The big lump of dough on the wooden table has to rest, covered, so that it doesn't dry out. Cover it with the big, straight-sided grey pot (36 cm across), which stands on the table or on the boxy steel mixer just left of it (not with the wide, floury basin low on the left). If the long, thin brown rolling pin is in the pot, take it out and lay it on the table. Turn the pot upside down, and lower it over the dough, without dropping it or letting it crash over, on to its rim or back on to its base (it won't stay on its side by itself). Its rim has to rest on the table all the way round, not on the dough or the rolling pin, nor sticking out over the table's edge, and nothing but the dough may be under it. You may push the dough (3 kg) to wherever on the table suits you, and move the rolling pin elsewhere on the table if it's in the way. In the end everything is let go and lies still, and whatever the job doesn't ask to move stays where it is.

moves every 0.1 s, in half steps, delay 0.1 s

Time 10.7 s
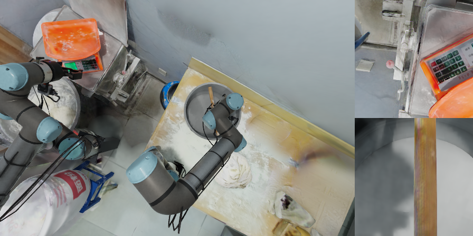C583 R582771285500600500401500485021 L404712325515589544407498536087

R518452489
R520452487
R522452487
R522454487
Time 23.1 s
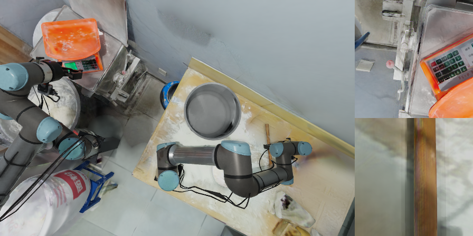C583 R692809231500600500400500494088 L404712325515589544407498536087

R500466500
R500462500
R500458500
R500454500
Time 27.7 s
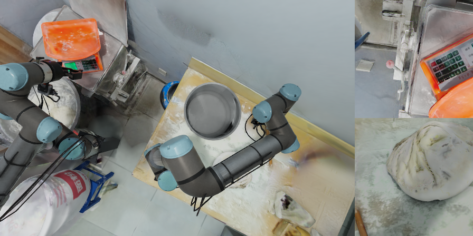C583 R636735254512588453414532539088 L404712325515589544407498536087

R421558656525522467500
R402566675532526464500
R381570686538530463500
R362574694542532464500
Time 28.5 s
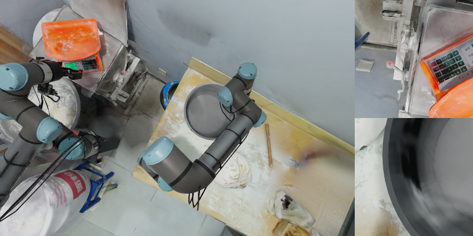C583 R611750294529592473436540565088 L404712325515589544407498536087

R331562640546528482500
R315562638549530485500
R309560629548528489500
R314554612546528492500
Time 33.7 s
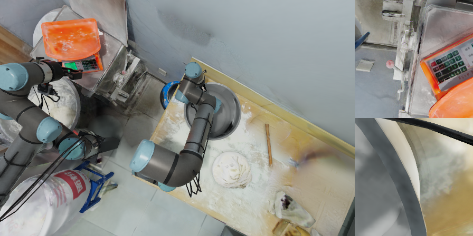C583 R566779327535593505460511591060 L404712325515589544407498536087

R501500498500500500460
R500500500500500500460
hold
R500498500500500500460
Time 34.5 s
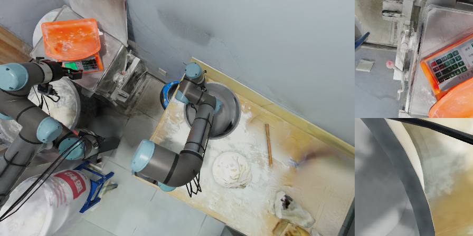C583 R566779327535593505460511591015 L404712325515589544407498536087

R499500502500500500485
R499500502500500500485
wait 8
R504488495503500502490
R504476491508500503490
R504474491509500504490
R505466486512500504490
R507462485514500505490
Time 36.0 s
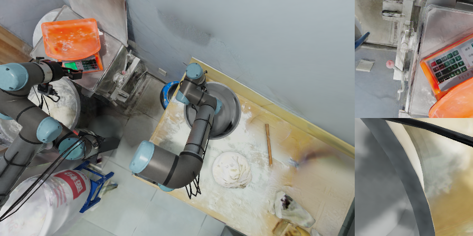C583 R566777326534594507460508591015 L404712325515589544407498536087

R508458483514500505490
R509454482515500507490
R510454480515500507490
R510452480515500507490
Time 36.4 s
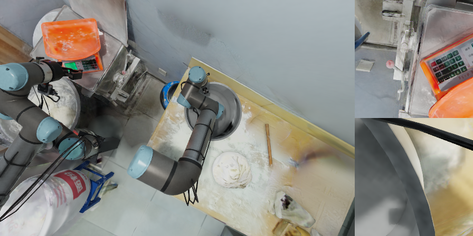C583 R567773325532594512460502591015 L404712325515589544407498536087

R510452480515500507490
R509452479515500507490
R510454477515500507490
R510454477515500507490
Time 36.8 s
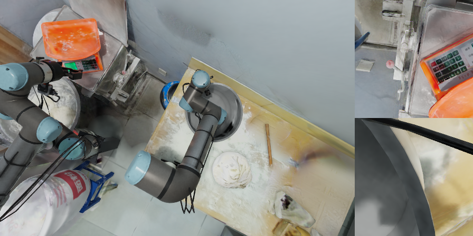C583 R568768323529594518460495591015 L404712325515589544407498536087

R511454476515500507490
R511454476515500507490
R511454476516500505490
R511456476516500505490
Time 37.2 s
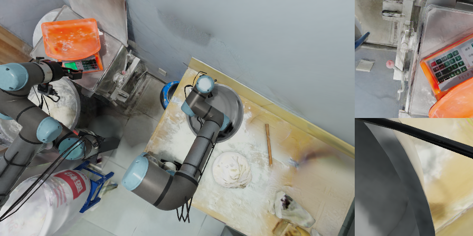C583 R569762320526594523460489591015 L404712325515589544407498536087

R511456476516500505490
R512456474515500507490
R512458474515500507490
R513458472515500507490
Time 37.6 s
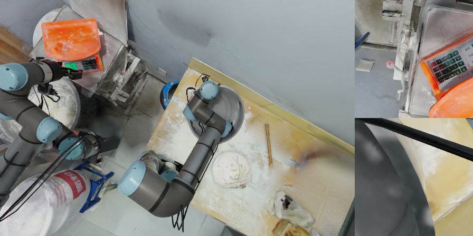C583 R570757317524592529460482590015 L404712325515589544407498536087

R512458471515500507490
R512458471515500507490
R512458471514500505490
R512460471514500505490
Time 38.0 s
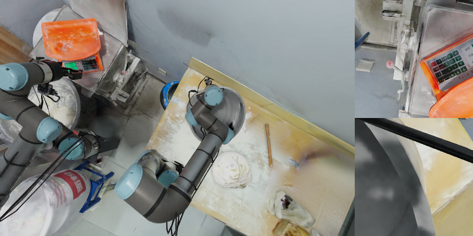C583 R572753314521591535461475589015 L404712325515589544407498536087

R513460470514500505490
R514462468514500505490
R514462468515500507490
R514464468515500507490
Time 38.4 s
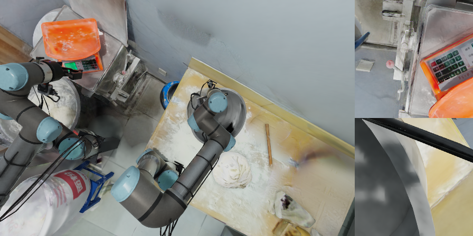C583 R573748311519590540462469587015 L404712325515589544407498536087

R514464465515500507490
R514464465515500507490
R512470471512500504490
R512472471512500504490
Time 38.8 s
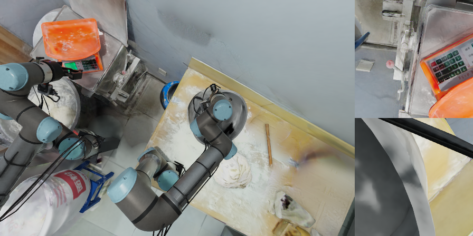C583 R575744307516587546463462585015 L404712325515589544407498536087

R513472470512500504490
R514472468514500505490
R514470465514500505490
R515470464514500505490
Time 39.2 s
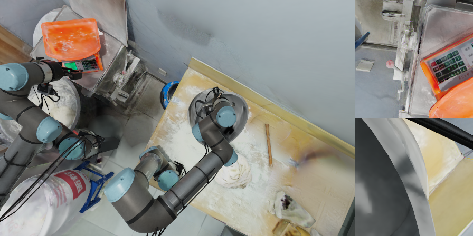C583 R577741304515585550464457583015 L404712325515589544407498536087

R516470462514500505490
R516470462515500507490
R513474470512500504490
R513476467512500504490
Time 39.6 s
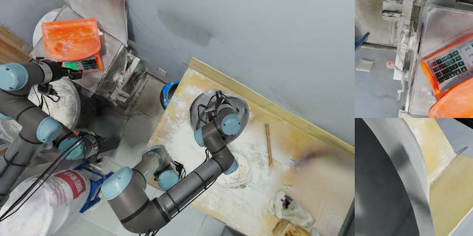C583 R579737299512583555465452580015 L404712325515589544407498536087

R513476467512500504490
R515476464514500505490
R516476462514500505490
R517476461515500507490
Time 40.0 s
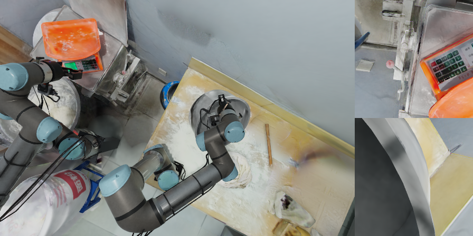C583 R580734295511580559466447578015 L404712325515589544407498536087

R516476459515500507490
R516476459515500507490
R513480467512500504490
R514482465512500504490
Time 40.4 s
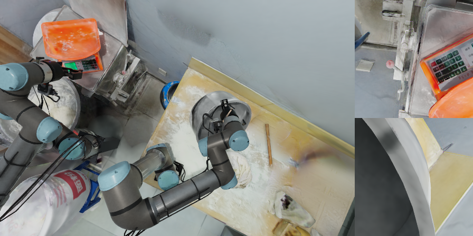C583 R582732291508577564468442574015 L404712325515589544407498536087

R514482465512500504490
R516482462514500505490
R517480461514500505490
R519480459514500505490
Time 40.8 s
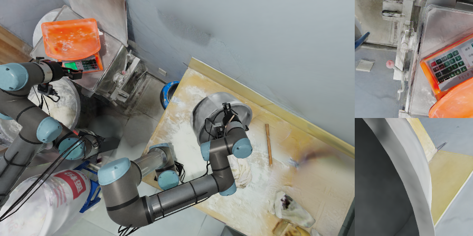C583 R584730287507573568469437571015 L404712325515589544407498536087

R519480459515500504490
R517480458516500505490
R514482465512500504490
R514484465512500504490
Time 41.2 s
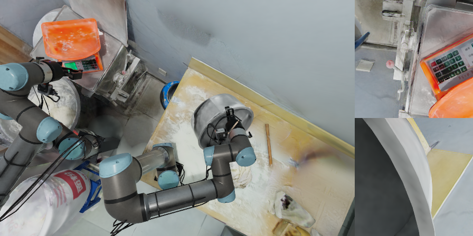C583 R586728282505569572470432568015 L404712325515589544407498536087

R515486464512500504490
R517486461512500504490
R519484459514500505490
R520484457514500505490
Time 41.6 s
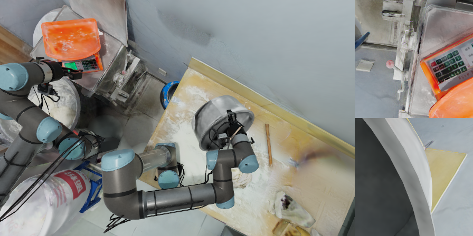C583 R588726277503566575472429564015 L404712325515589544407498536087

R520484457514502505490
R521484456515502504490
R517486461512502504490
R517488461512500504490
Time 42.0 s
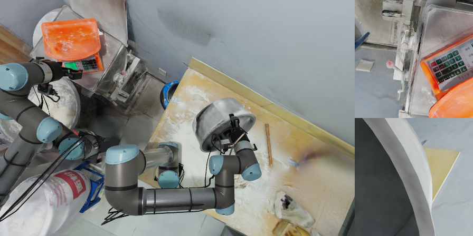C583 R590725272502562579474424560015 L404712325515589544407498536087

R517490461512500504490
R519490459512500504490
R520492457512500504490
R521492456514500505490
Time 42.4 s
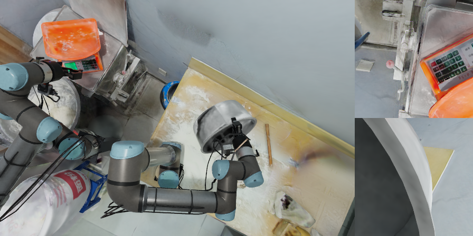C583 R592724268501558581476421556015 L404712325515589544407498536087

R521492456514500505490
R520492455515500504490
R517492461512500504490
R517492461512500504490
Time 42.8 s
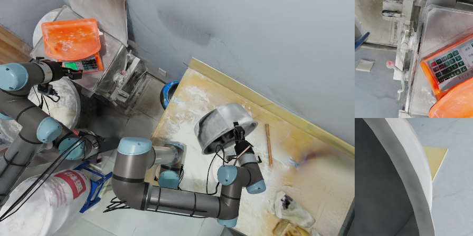C583 R595724262499554584478418552015 L404712325515589544407498536087

R517494461512502504490
R520496457512502504490
R520498457514502505490
R521498456514500505490
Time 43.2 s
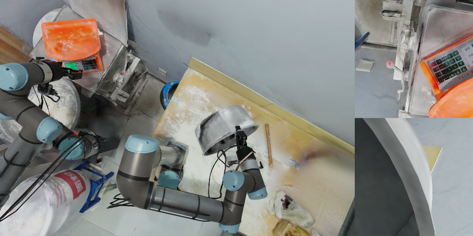C583 R597723258498549587479415548015 L404712325515589544407498536087

R521498456514500505490
R520498455514500505490
R519498459512500504490
R519500459512500504490
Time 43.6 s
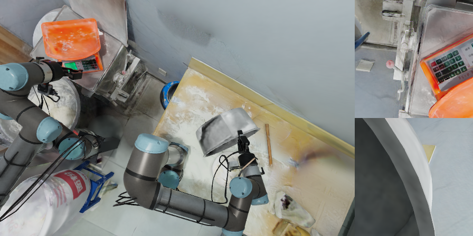C583 R599723252497544590482412543015 L404712325515589544407498536087

R517502461512500504490
R517502461512500504490
R516504462512500504490
R515504464510500503490
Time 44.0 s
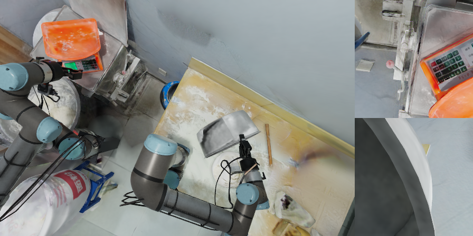C583 R602724248496540592483409539015 L404712325515589544407498536087

R513504467509500504490
R512502471508500503490
R511502473508500503490
R511502476506500502490
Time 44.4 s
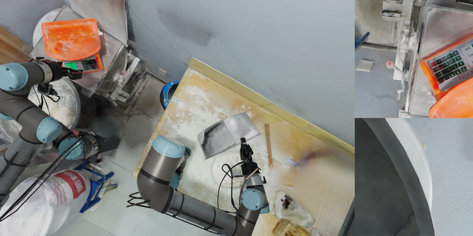C583 R603724244496536593485408535015 L404712325515589544407498536087

R510502477506500502490
R507502480506502502490
R506502482
R505500484506500502490
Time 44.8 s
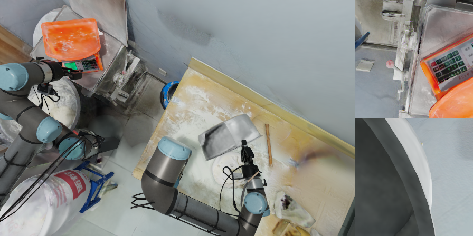C583 R605725241495534594486407533015 L404712325515589544407498536087

R504500488
R504500488
R506498489
R506498489
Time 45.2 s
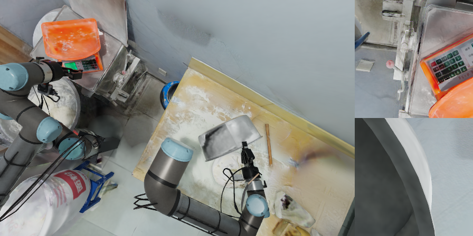C583 R605725239495532595486406531015 L404712325515589544407498536087

R504498491502500501490
R503498490
R502498491
R502498491502502501490
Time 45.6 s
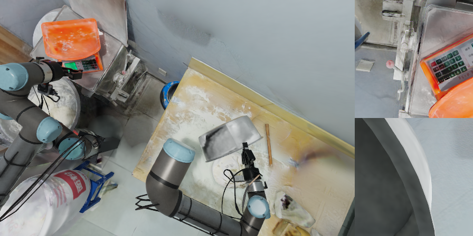C583 R606725238495531595487406530015 L404712325515589544407498536087

R503498492
R503498492503500502490
R503498492
R503498492
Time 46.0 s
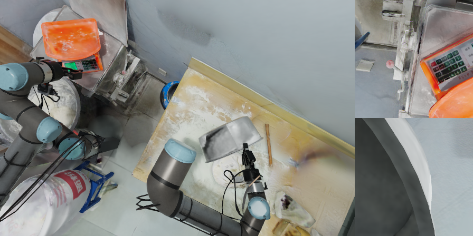C583 R606725237495530595487405530015 L404712325515589544407498536087

R502498491
R502498491
R502498491503500500490
R502498494
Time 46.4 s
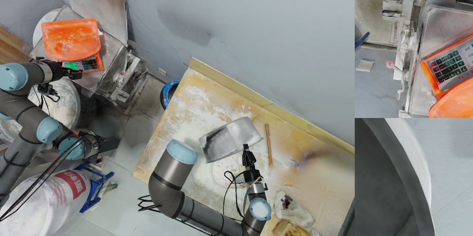C583 R606725236495530595488405529015 L404712325515589544407498536087

R501498496
hold
hold
hold
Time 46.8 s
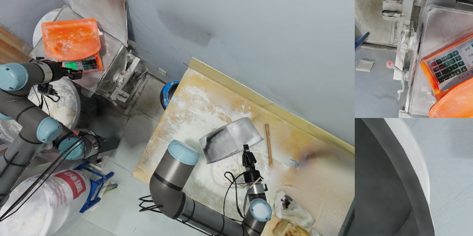C583 R607725236494529596488405528015 L404712325515589544407498536087

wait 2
R503498492502500501490
R507498485
R512498474505500504490
R515498467508500503490
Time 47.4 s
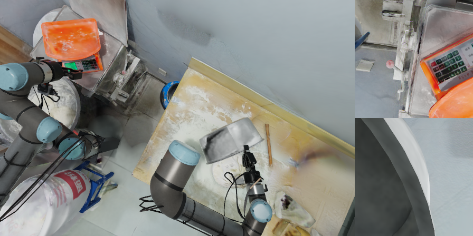C583 R607724235495528596488405527015 L404712325515589544407498536087

R517498461508500503490
R520496457508500503490
R515498467506500502490
R517498465506500502490
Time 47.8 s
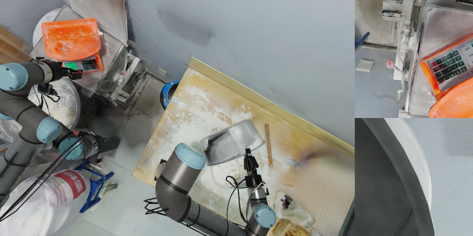C583 R609724231494525597489404524015 L404712325515589544407498536087

R515498464506500502490
R517500461508500503490
R519500459508500503490
R515500467505500504490
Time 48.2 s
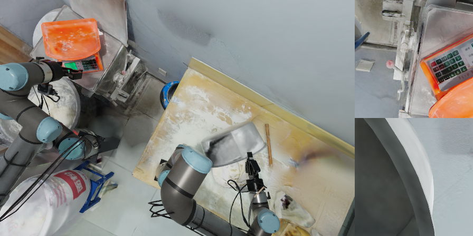C583 R611723226494522597490403522015 L404712325515589544407498536087

R517500465505500504490
R515500464506500505490
R517502461508500503490
R517502458508500503490
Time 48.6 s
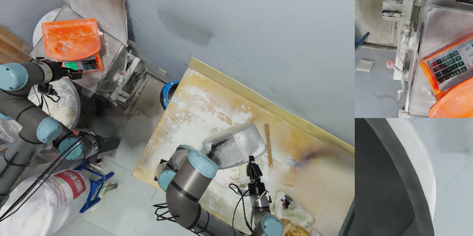C583 R613723222494520598492402519015 L404712325515589544407498536087

R514502465506500502490
R515502464508500503490
R515504464508500503490
R517504461509500504490
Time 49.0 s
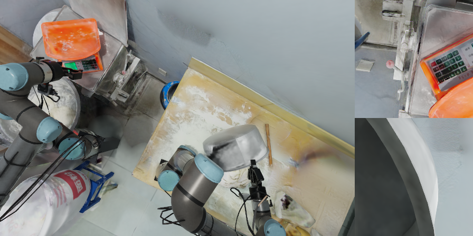C583 R615724217494517598493402516014 L404712325515589544407498536087

R519504459509500504490
R515504467508500503490
R517506465508500503490
R517506465508500503490
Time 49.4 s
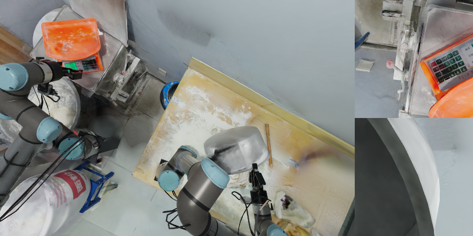C583 R617724213494513599495401513014 L404712325515589544407498536087

R517508461508500503490
R519508459508500503490
R514506465506500502490
R514508465508500503490
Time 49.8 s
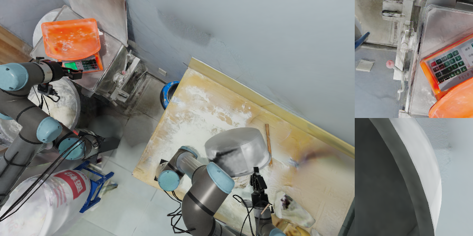C583 R619725208494510599496401510014 L404712325515589544407498536087

R515508464508500503490
R516510462509500504490
R519512459509500504490
R514510468508500503490
